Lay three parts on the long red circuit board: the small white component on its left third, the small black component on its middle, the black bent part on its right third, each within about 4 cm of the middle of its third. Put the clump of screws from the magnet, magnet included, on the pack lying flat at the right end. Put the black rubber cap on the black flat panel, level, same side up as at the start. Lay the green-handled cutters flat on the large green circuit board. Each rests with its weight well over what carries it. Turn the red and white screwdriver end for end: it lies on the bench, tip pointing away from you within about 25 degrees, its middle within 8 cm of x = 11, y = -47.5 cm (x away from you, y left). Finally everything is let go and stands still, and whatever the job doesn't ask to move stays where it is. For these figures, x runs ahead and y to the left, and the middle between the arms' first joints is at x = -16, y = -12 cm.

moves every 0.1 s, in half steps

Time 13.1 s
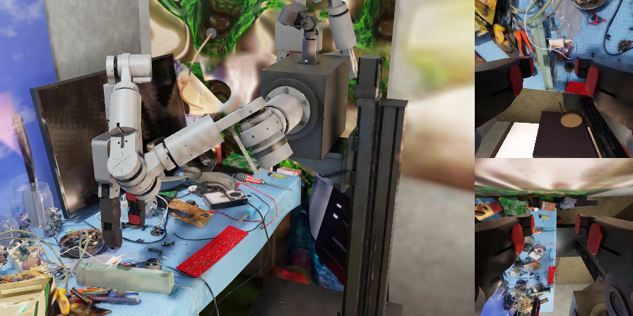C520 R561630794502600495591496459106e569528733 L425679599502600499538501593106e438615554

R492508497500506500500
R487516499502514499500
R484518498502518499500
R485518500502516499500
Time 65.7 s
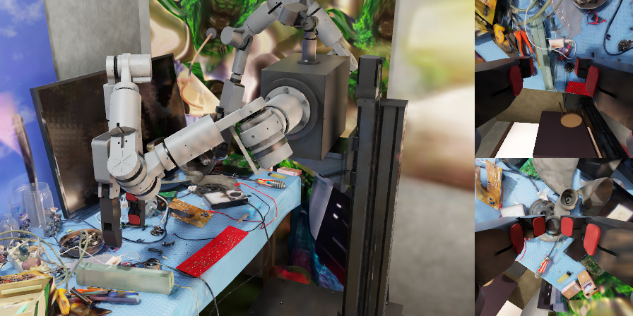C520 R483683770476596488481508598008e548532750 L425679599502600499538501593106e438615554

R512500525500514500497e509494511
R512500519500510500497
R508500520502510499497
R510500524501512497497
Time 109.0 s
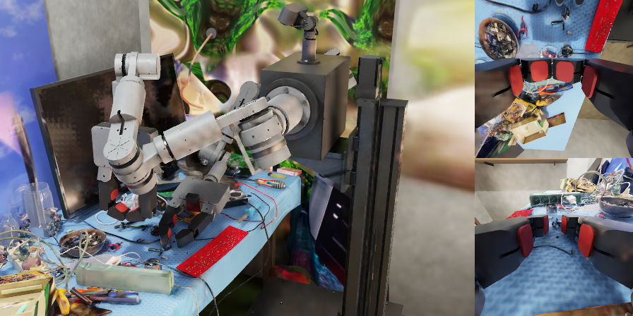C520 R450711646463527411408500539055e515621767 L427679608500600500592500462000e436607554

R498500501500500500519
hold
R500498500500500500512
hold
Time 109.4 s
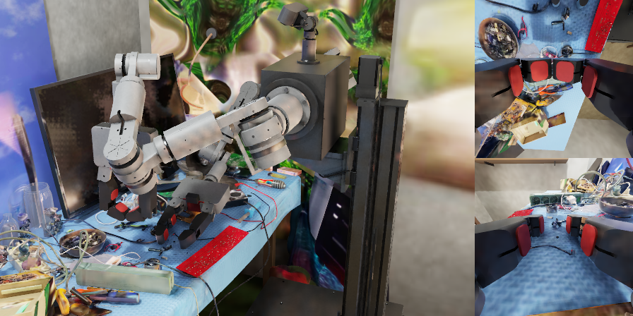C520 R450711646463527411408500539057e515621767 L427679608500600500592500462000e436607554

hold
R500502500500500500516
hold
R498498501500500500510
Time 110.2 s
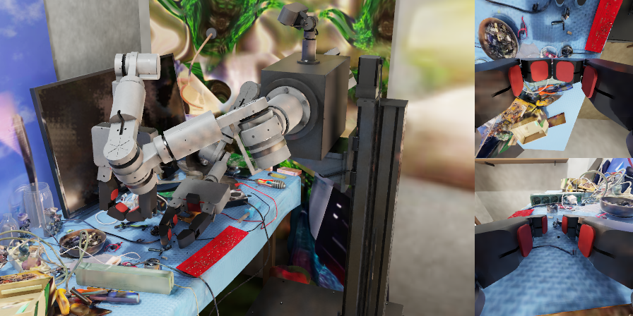C520 R450711646463527411408500538057e515621766 L427679608500600500592500462000e436607554

R500500500500500500515
hold
R502500499500500500506
R502500499500500500518
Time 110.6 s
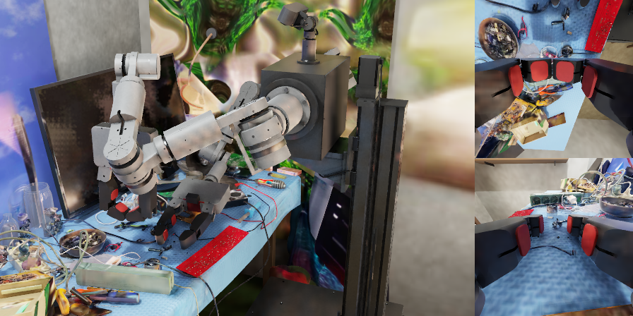C520 R450711646463527411408500538058e515621766 L427679608500600500592500462000e436607554

hold
R498500501500500500515
hold
hold
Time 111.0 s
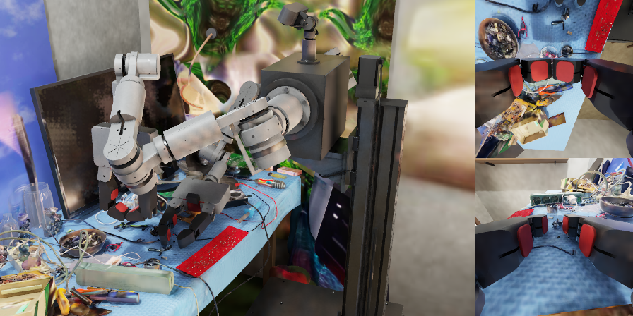C520 R450711646463527411408500538058e515621766 L427679608500600500592500462000e436607554

R500500500500500500520
hold
R502500499500500500518
hold
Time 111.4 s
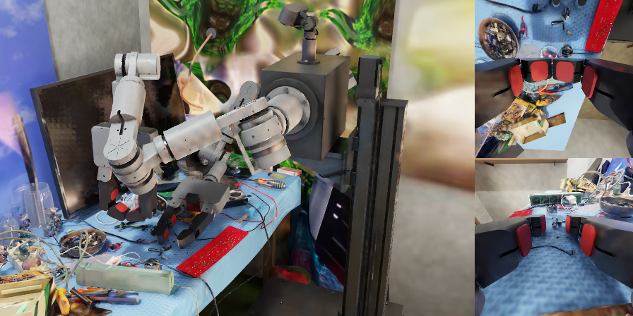C520 R450711646463527411408500539059e515621766 L427679608500600500592500462000e436607554

R498500501500500500507
R498500501500500500513
hold
R502500499500500500518
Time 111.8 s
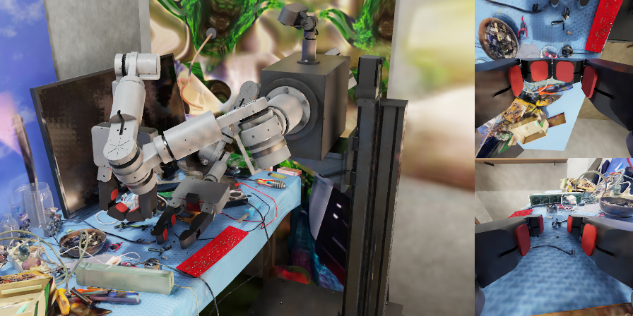C520 R450711646463527411408500539069e515621766 L427679608500600500592500462000e436607554

hold
R498500501500500500507
R500500500500500500514
hold
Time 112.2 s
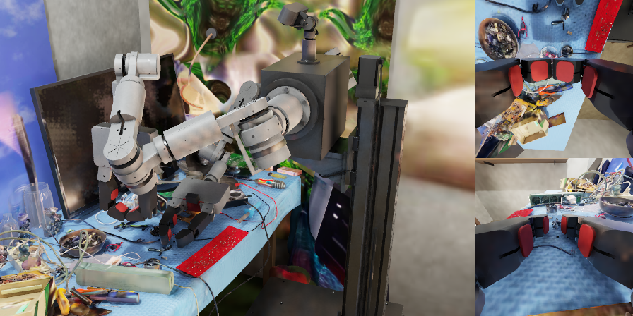C520 R450711646463527411408500539054e515621767 L427679608500600500592500462000e436607554

R500500500500500500518
hold
R500500500500500500506
R500500500500500500514
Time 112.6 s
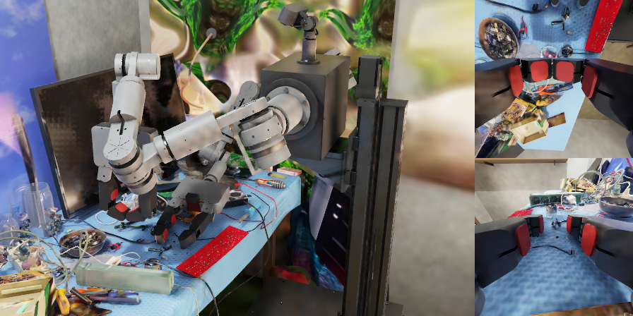C520 R450711646463527411408500539055e515621767 L427679608500600500592500462000e436607554

hold
R500500500500500500514
hold
R500500500500500500507
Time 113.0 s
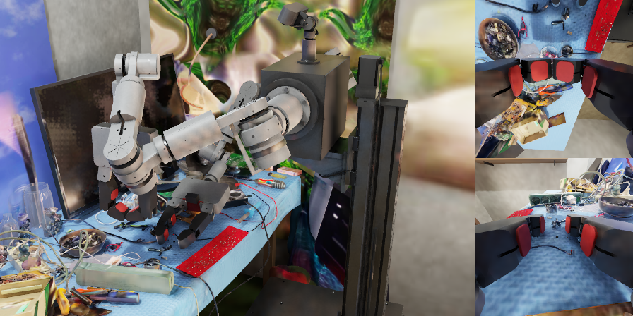C520 R449711646463527411408500539065e515621767 L427679608500600500592500462000e436607554

R500500500500500500509
hold
R500500500500500500514
hold
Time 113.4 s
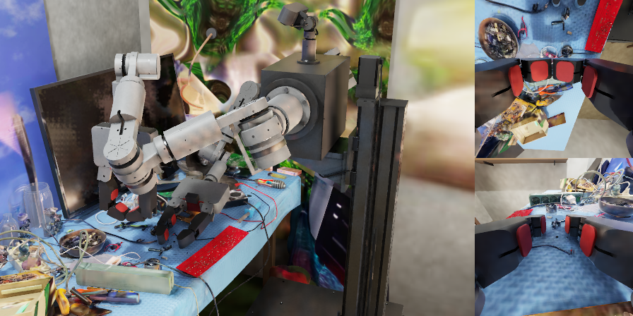C520 R449711646463527411408500539059e515621767 L427679608500600500592500462000e436607554

R500500500500500500506
R500500500500500500512
hold
R500500500500500500512
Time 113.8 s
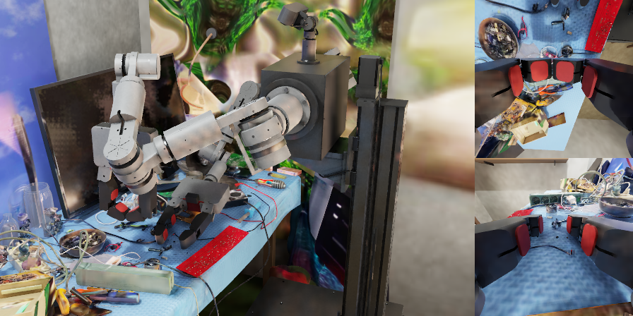C520 R450711646463527411408500539069e515621767 L427679608500600500592500462000e436607554

hold
R500500500500500500507
R500500500500500500513
hold
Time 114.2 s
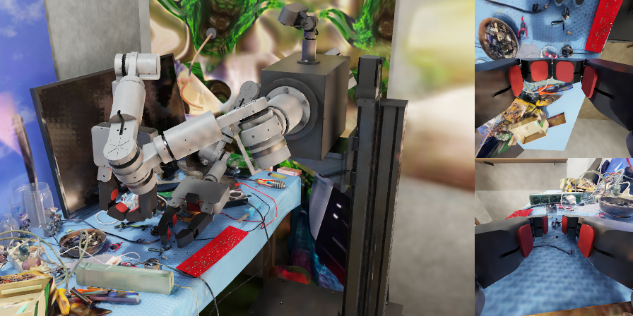C520 R449711646463527411408500539043e515621767 L427679608500600500592500462000e436607554

R500500500500500500514
hold
R500500500500500500505
R500500500500500500515
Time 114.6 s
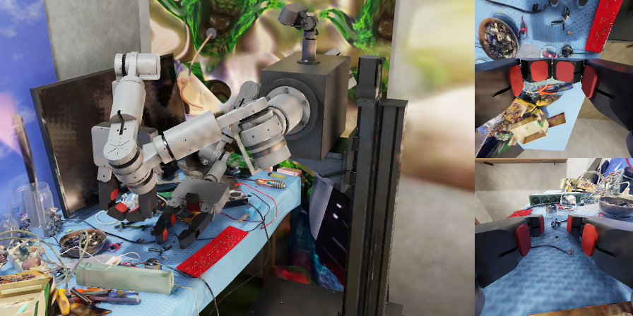C520 R449711646463527411408500539068e515621767 L427679608500600500592500462000e436607554

hold
R500500500500500500513
hold
R500500500500500500506
